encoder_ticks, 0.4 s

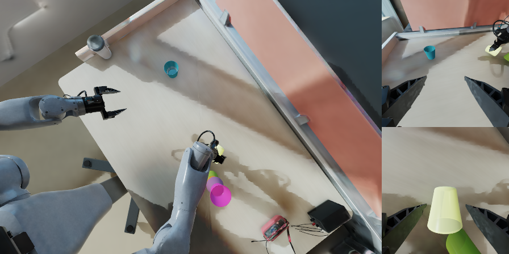R joints 156 71 -177 -56 99 59 -46, 578 -148 57, 33 -24 -91, 34 -87 36, 82. L joints 162 -29 -131 -133 -64 19 7, 352 302 184, 78 -20 -60, -26 -97 0, 83. Camera 506 -28 997, 5 6 -100, 82 -57 0
3828,2858,29,1407,3177,2715,1522,82,3893,1717,552,538,1318,2269,2125,83

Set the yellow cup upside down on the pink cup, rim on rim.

3807,2875,49,1447,3113,2718,1567,83,3893,1717,552,538,1318,2269,2125,83
